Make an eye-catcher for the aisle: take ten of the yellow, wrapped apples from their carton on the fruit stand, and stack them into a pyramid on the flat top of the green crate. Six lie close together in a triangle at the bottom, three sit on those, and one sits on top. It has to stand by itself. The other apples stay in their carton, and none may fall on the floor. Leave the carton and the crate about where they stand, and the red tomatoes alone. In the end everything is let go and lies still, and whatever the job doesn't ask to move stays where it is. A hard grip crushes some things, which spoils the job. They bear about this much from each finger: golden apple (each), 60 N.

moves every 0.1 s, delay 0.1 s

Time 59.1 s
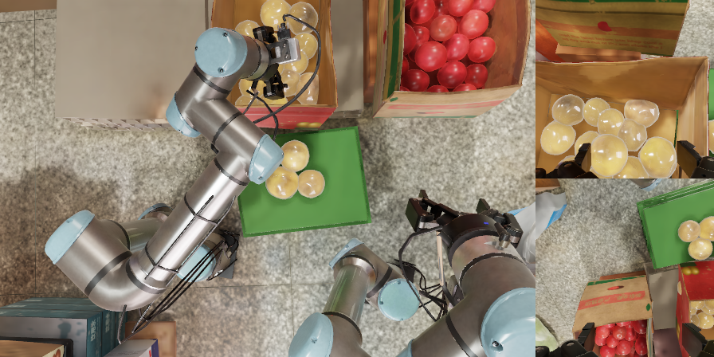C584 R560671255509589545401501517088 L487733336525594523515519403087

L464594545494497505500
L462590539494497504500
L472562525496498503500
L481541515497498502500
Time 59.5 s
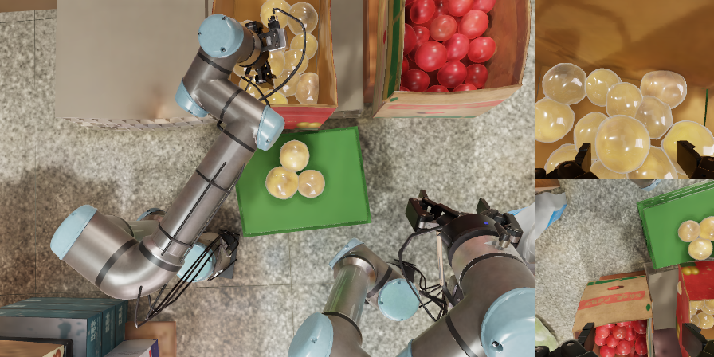C584 R560671255509589545401501517088 L478756347521596518517515403087

L489523508
L495512504
L498506502
L499503501
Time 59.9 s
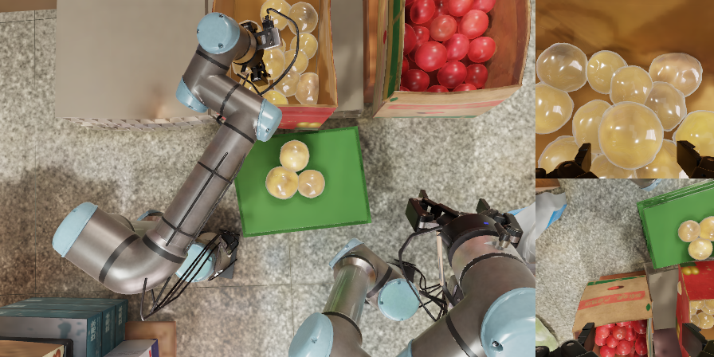C584 R560671255509589545401501517088 L476761349520597517518514403087

L500502500
hold
hold
hold
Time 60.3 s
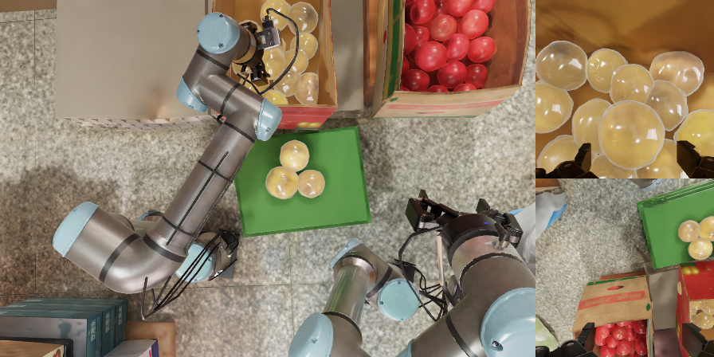C584 R560671255509589545401501517088 L476762349520597517518513403087

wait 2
L499504499500494500500
L497508498500487500500
L498514499501487500500
L499517501501489500500
L501520502501493500500
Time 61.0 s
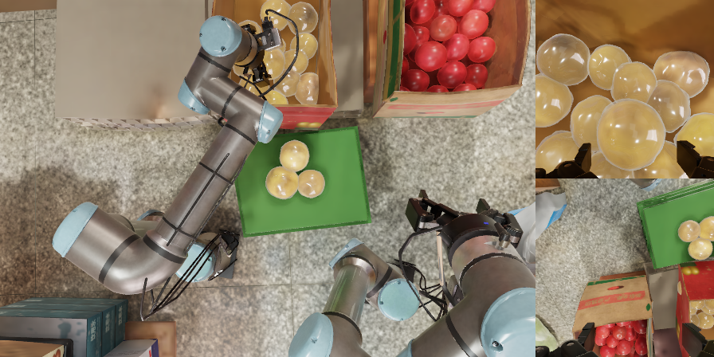C584 R560671255509589545401501517088 L475765348518597519526513404087

L502521504500496500500
L503522504
L504524505
L504525505
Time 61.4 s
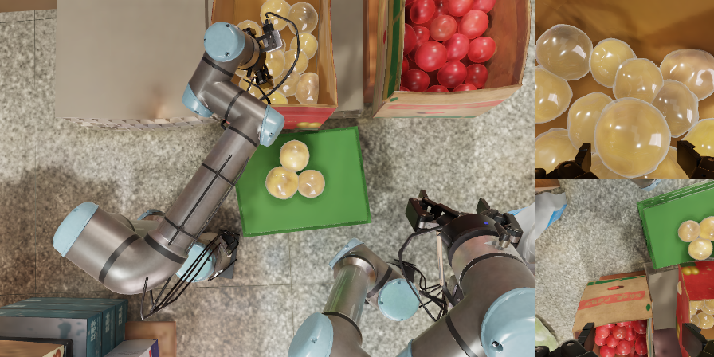C584 R560671255509589545401501517088 L476769349518597519529514405087

L504521504
L503519504
L503517503
L502512503
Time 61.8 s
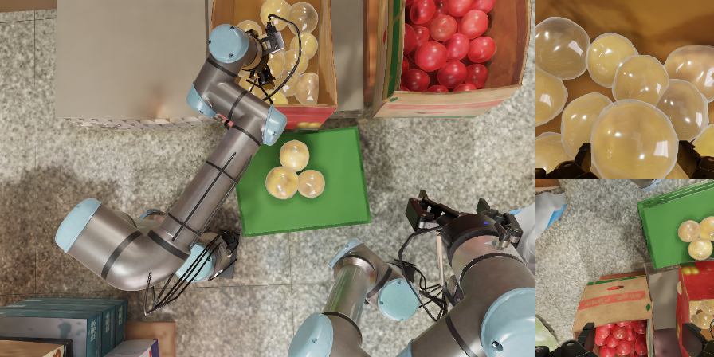C584 R560671255509589545401501517088 L477774350518597519529513405087

L501509502
L500505501500500500460
L500503501500500500460
L500501500500500500460
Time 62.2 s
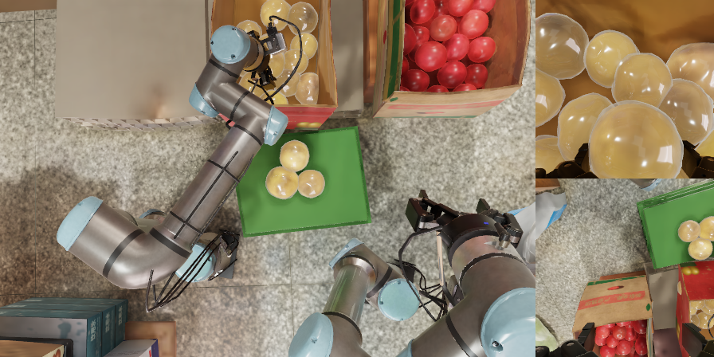C584 R560671255509589545401501517088 L477776350518597519529513405087

hold
L500500500500500500460
L500500500500500500460
L499494499500500500460
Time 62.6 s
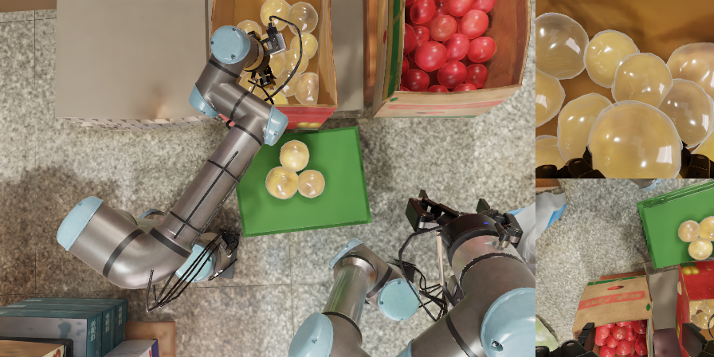C584 R560671255509589545401501517088 L477776350518597519529514405076

L498488498
L497483497
L496477496
L495473496
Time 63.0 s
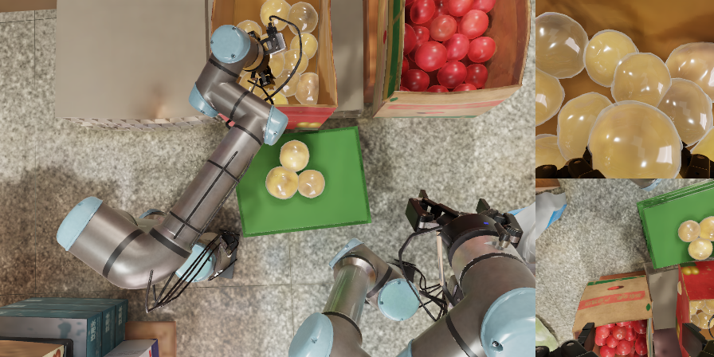C584 R560671255509589545401501517088 L477775350517597519529513405076

L495473495
L495472495
L495472495
L496478496
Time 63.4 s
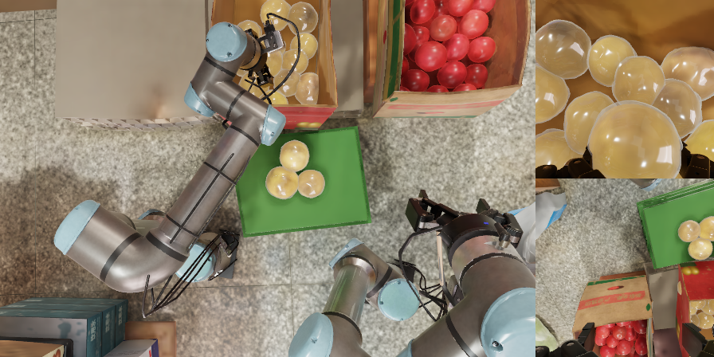C584 R560671255509589545401501517088 L476769349517597519529513405076

L497483497
L498489498
L499492499
L500494500
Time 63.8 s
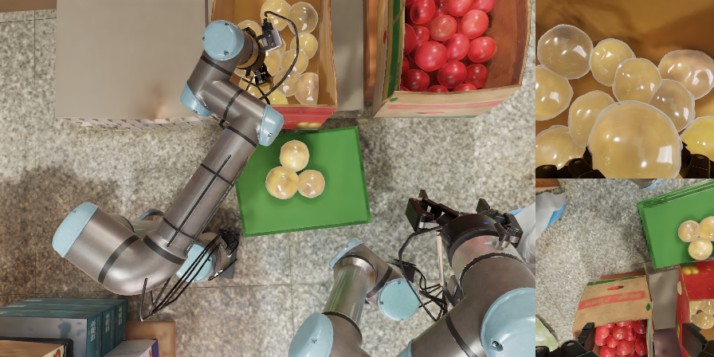C584 R560671255509589545401501517088 L475766348517597519529513405076

L500495500
L500496500
L500497500
hold
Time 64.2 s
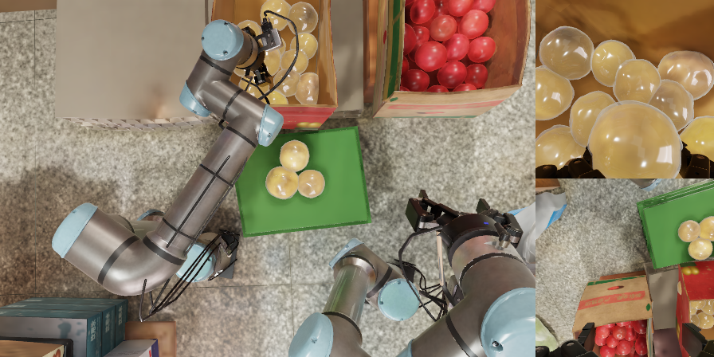C584 R560671255509589545401501517088 L475765348517597519529513405076

hold
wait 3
L501484495502503500490
L503441482505508499490
L502384458510516499490
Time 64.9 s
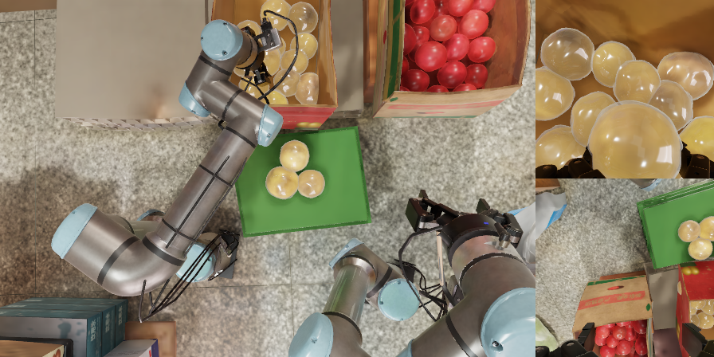C584 R560671255509589545401501517088 L475763348518596520528514405076

L501391461509515499490
L492354435513521499490
L490388447510516499490
L477367425513520499490
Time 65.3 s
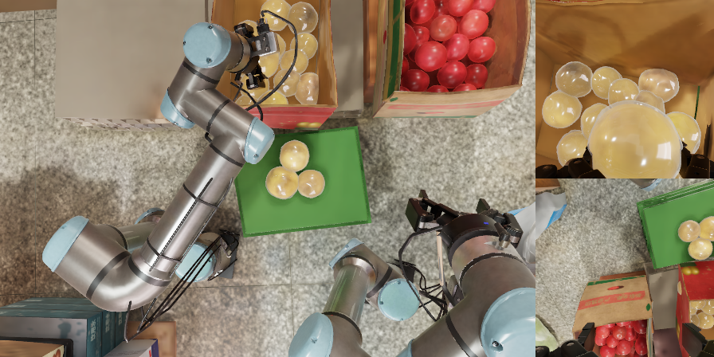C584 R560671255509589545401501517088 L475733336522594525515522404076

L480400440510515499490
L470393428511516499490
L469410434510514499490
L475434449508510500490
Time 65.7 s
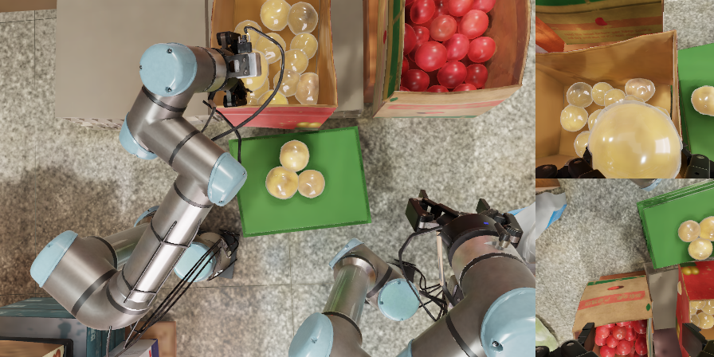C584 R560671255509589545401501517088 L470706321527591530502531405076

L482457466505507500490
L490477481503504500490
L495489491
L498495496
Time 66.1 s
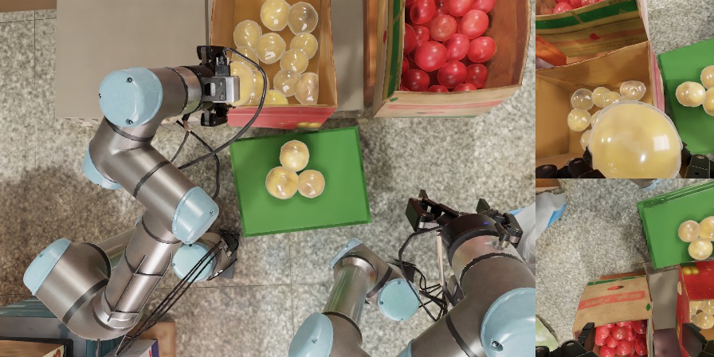C584 R560671255509589545401501517088 L465696313529590533497535406076

L499498498
hold
hold
hold
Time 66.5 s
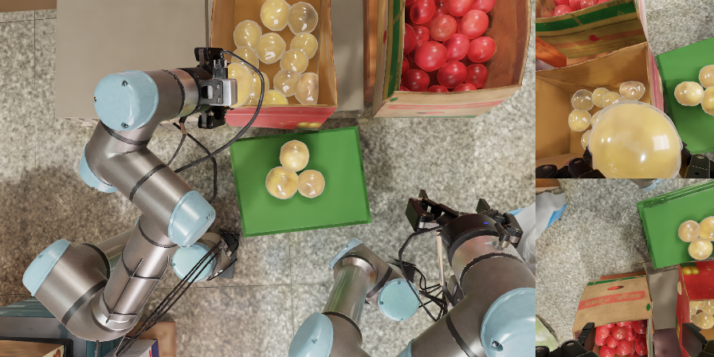C584 R560671255509589545401501517088 L465696312529590533496535407076

hold
L505506498500502501490
L518520491499510503490
L537543479497522505490
L556568463496535508490
L571594443494549510490
L559580450495541508490
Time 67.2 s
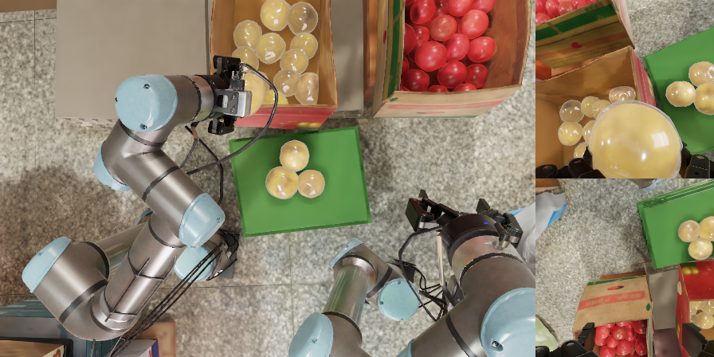C584 R560671255509589545401501517088 L474707306531592525476533409076

L562596434494549509490
L559610418494555509490
L546590431495545507490
L542604416494552507490
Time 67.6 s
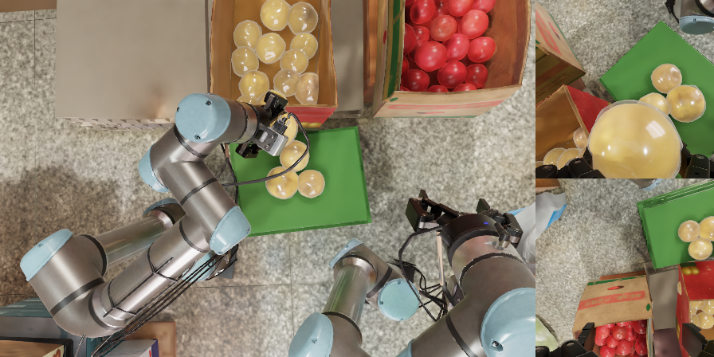C584 R560671255509589545401501517088 L489730290530595507438525425075

L527577437496538505490
L523589424495544505490
L516596416494548505490
L511578431495539504490
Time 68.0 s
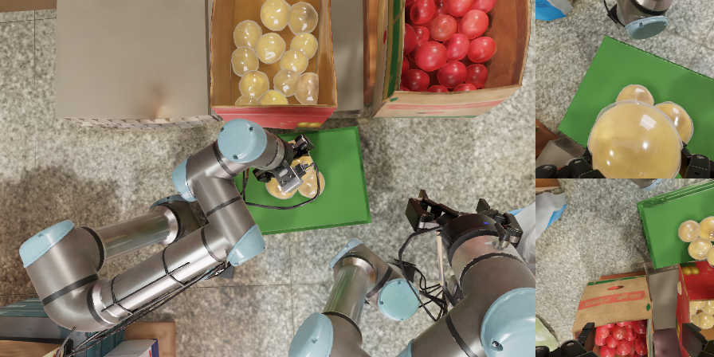C584 R560671255509589545401501517088 L496751273525596493415519452075

L505580429495540504490
L499572436495535503490
L497559447496529502490
L496542462497520502490
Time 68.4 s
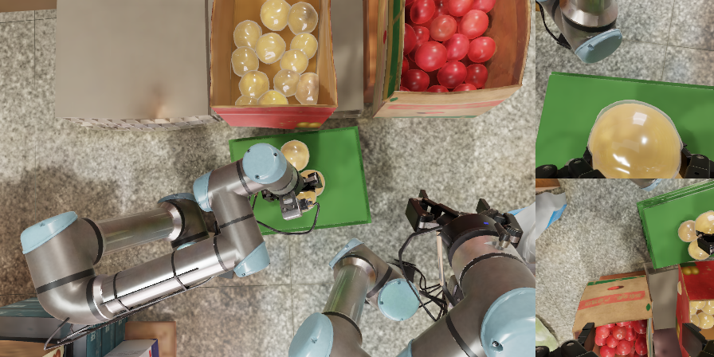C584 R560671255509589545401501517088 L498770256518597482403515481075

L497526477498512501490
L498514488499507501490
L499507494499503500490
L499503497
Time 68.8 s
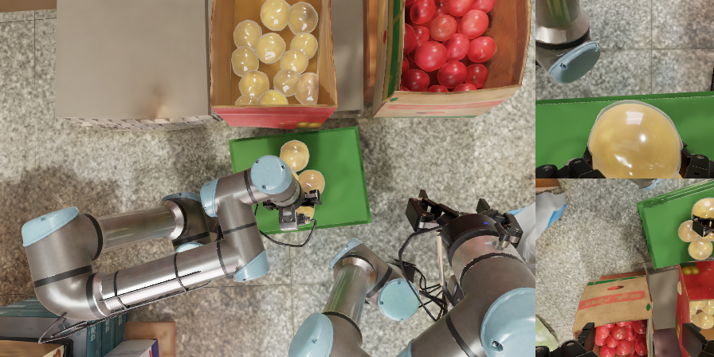C584 R560671255509589545401501517088 L497776251515597479401514491075

L500502498
hold
hold
hold
